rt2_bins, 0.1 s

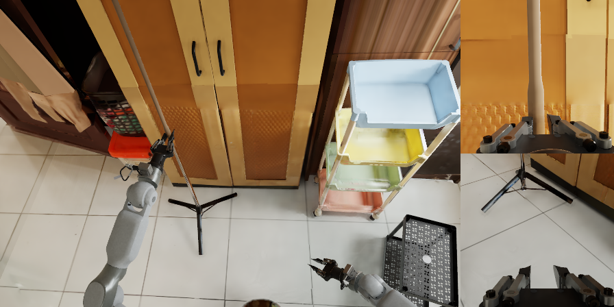R 400 -210 337, 45 65 -62, 82 -57 0, 28. L 762 377 830, 98 -18 -3, -18 -98 0, 17. Camera -6 -2 1839, 55 11 -83, 7 -99 -9

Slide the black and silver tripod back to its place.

0 128 128 128 128 128 128 179 131 127 125 128 128 128 255
